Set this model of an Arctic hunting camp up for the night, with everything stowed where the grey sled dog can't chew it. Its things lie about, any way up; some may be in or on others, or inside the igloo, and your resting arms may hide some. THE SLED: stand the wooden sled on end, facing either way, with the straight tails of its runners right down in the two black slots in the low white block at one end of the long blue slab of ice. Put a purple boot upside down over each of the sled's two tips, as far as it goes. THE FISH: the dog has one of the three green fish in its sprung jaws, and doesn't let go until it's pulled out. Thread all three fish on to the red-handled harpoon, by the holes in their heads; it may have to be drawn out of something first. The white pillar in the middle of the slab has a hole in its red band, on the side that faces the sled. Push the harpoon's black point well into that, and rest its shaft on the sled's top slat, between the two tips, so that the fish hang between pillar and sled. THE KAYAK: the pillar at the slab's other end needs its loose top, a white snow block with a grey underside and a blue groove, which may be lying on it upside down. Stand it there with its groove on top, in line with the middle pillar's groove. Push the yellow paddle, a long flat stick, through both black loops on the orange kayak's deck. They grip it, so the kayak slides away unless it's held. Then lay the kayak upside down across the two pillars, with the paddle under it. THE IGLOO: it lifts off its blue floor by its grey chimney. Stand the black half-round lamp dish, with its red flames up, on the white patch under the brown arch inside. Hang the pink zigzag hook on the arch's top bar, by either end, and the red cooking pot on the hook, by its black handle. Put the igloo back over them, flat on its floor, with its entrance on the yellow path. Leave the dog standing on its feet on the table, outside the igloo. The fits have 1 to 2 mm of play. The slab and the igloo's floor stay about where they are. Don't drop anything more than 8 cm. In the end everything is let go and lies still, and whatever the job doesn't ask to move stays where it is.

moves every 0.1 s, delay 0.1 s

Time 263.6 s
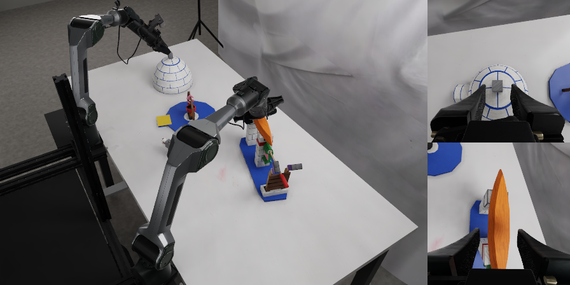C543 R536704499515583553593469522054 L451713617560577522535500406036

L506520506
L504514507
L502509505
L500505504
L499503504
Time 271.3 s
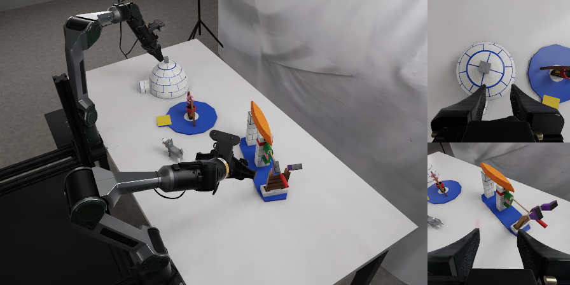C543 R512694439533558575591501459054 L444710603546588511538491408036

L501496526518518481500
L501497518513510488500
L502499511507504494500
L502501505502500497500
L502501503
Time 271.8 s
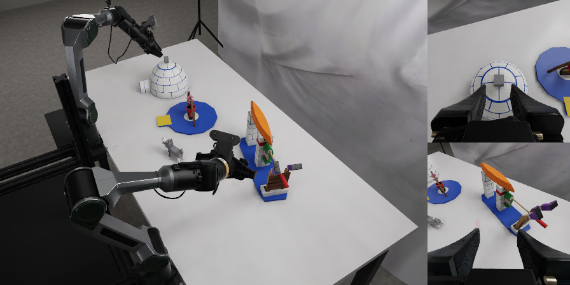C543 R512694439533558575591501459054 L444709609562577514521501402036

L502501503
L502501502
L501501502
L500501502
hold
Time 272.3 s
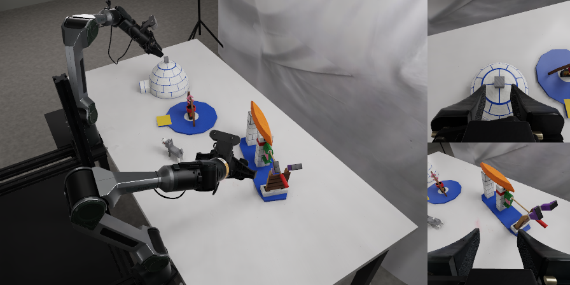C543 R512694439533558575591501459054 L444709610563577515522500403036

hold
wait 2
L506509500
L511518501
L513523502
L515522501
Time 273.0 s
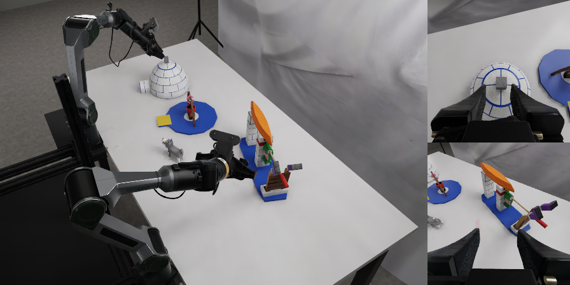C543 R512694439533558575591501459054 L446714610562577515524500403036

L512516500
L509511500
L506505500
L504502499
L503500498
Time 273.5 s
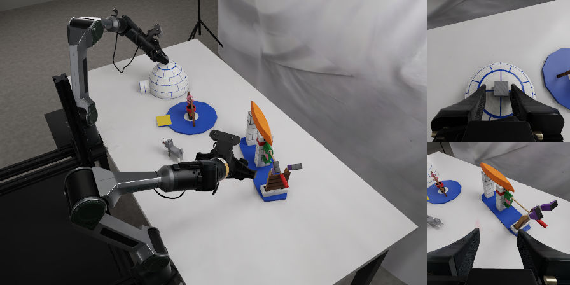C543 R512694439533558575591501459054 L448719611562577515524500403036

L503499498
L503499498
L503499498
L503499499
L502499499
hold
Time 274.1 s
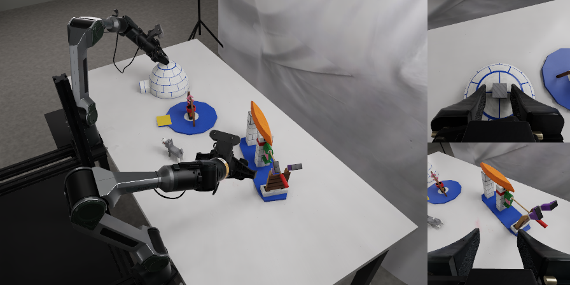C543 R512694439533558575591501459054 L449719610563577515523500403036

hold
hold
hold
L500499501501501500472
L500499500501501500472
L500499500501501500486
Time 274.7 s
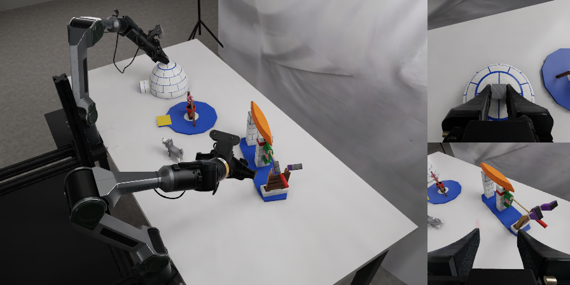C543 R512694439533558575591501459054 L449719610563577515523500403018

L500499500500500500491
L500499500500500500491
L500500500500500500491
L500486499
L501472497
L506460487
L512451476
L518450465
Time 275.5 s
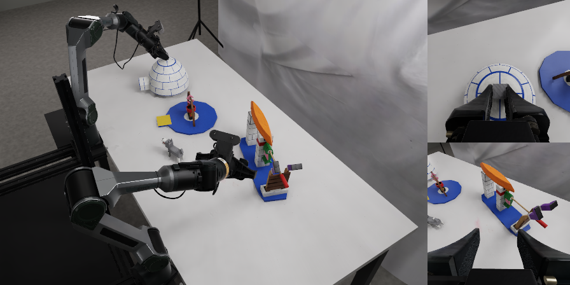C543 R512694439533558575591501459054 L452708606562577516523502403018

L520452459
L520453455
L519456454
L519462452497499500490
L520465451497498500490
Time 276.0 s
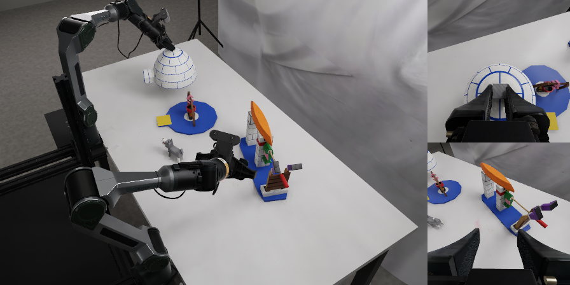C543 R512694439533558575591501459054 L460691590563576515521502402018

L519477454
L518488457
L516496463
L516500467
L517500467501497499490
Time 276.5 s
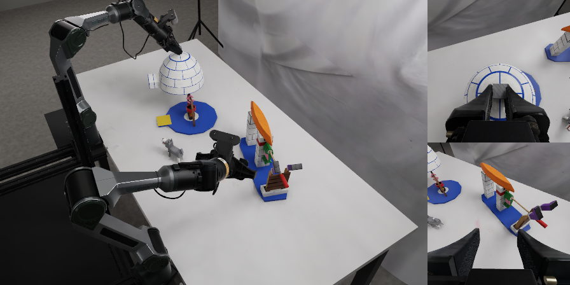C543 R512694439533558575591501459054 L469687571562578512521499402018

L517499468502497498490
L517504469502497498490
L517510471502497498490
L513509480501498498490
L507518491501498498490
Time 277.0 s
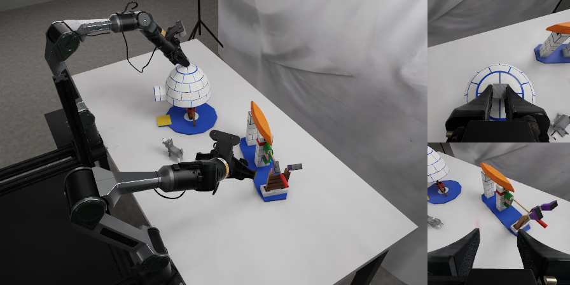C543 R512694439533558575591501459054 L476692556561578512521499402018

L504526500502498497490
L502521503502498497490
L503522503502499498490
L504522503
L503524504
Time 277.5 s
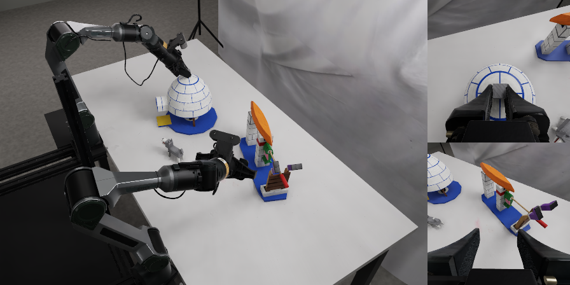C543 R512694439533558575591501459054 L476702556562578514523499403018

L503518503
L503514504
L503512504
L502511504
L501510503
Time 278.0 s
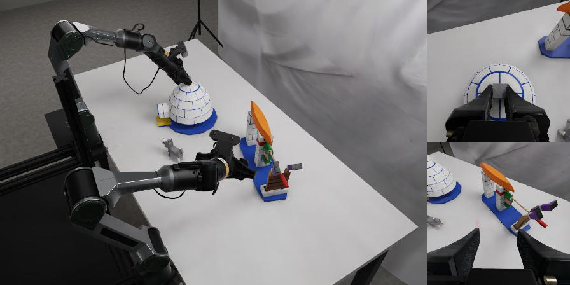C543 R512694439533558575591501459054 L476709556562577514522499403018

L501509503
L501509504
L502509504
L502508504
L501505504
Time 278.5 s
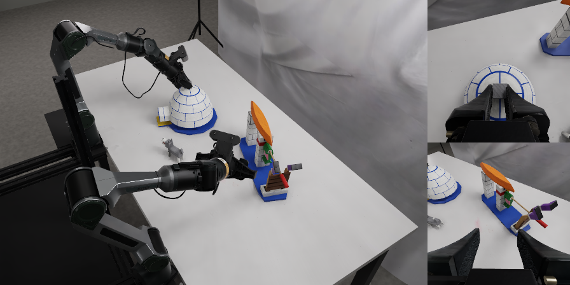C543 R512694439533558575591501459054 L476713556562577513522499403018

L501502503
L501501503
L501501503
L500501503
L500501503
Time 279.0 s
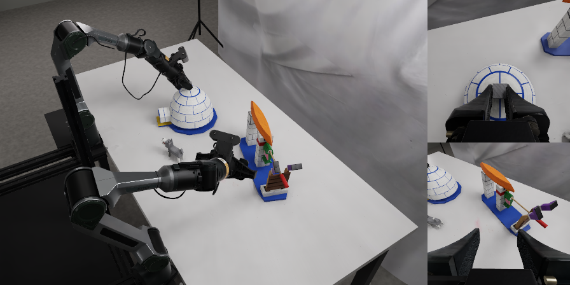C543 R512694439533558575591501459054 L476713556562577514523499403018

L500500503
L500500502
hold
hold
hold
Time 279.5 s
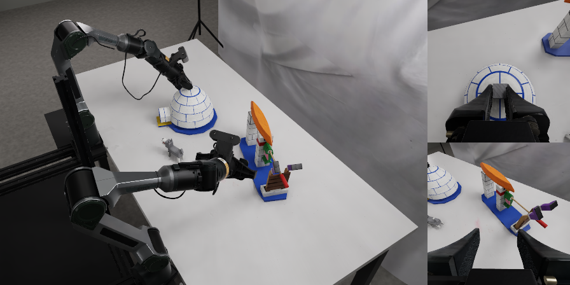C543 R512694439533558575591501459054 L476713556562577515523500403018

hold
L500504501
L500508501
L500509501
L500508501
L500504501
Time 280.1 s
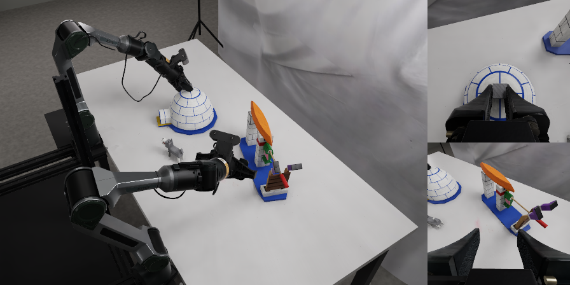C543 R512694439533558575591501459054 L476716556562577514523500403018

L499502501
hold
hold
hold
L499501500500499500518
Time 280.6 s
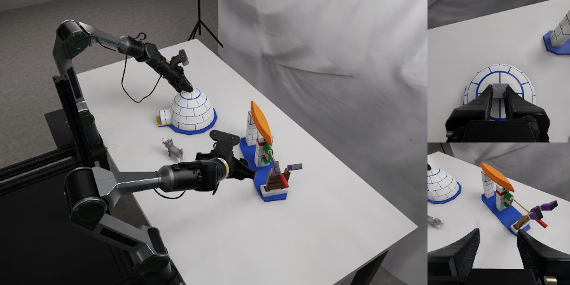C543 R512694439533558575591501459054 L477716556563576515522500403018

L499501500500499500518
L499500500500500500512
hold
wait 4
L493489497
L487478496
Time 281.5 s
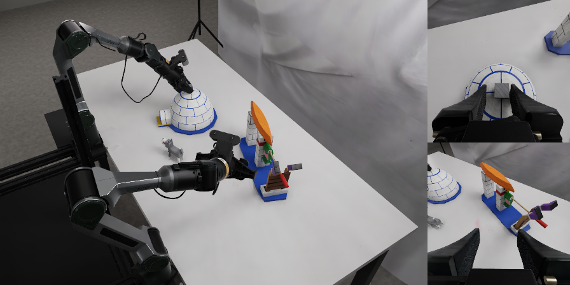C543 R512694439533558575591501459054 L476715557563576515523500403035

L482469489
L481466483498501501500
L482467476497502501500
L484469471497503501500
L491478479498503501500
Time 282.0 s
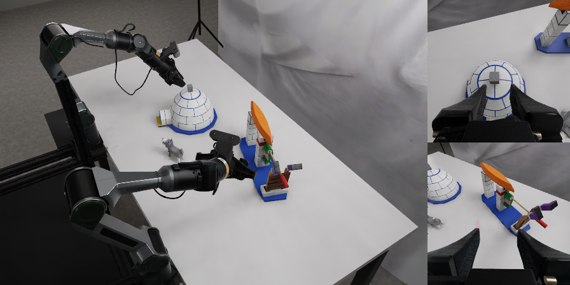C543 R512694439533558575591501459054 L468703549563577512521498402035

L496487489
L500493496
L502495498
L502495499
L502494499
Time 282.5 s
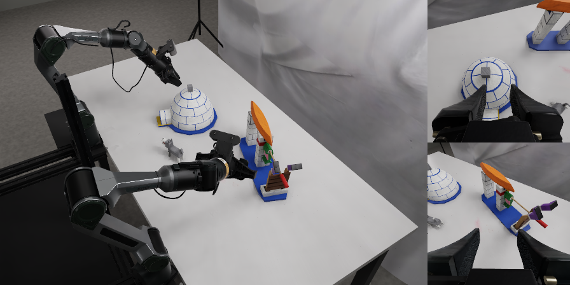C543 R512694439533558575591501459054 L467701547562578510520497402035

L502495500
L501497500
hold
hold
hold
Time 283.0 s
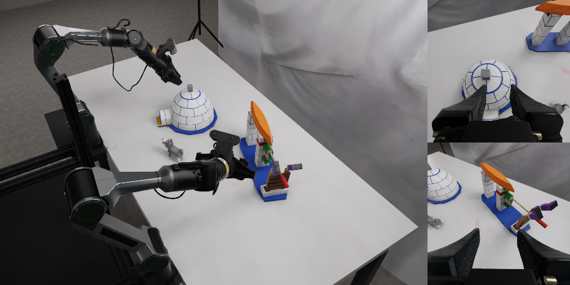C543 R512694439533558575591501459054 L467700547562578511520498402035

hold
hold
hold
hold
hold
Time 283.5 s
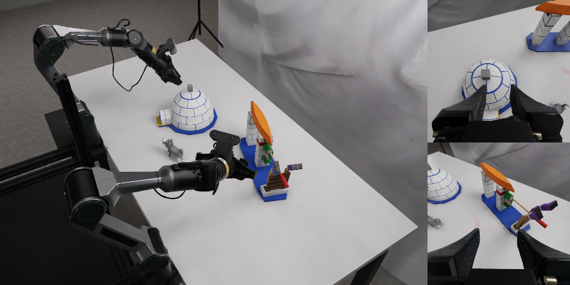C543 R512694439533558575591501459054 L467700547562578511520498402035

hold
hold
hold
hold
hold
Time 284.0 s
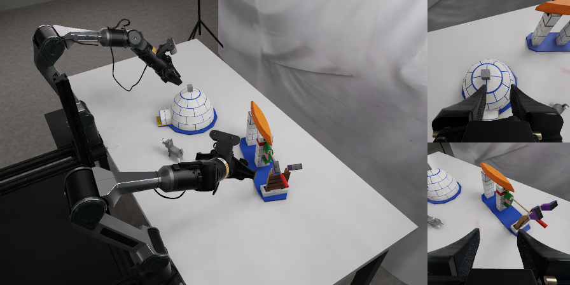C543 R512694439533558575591501459054 L467700547562578511520498402035

done
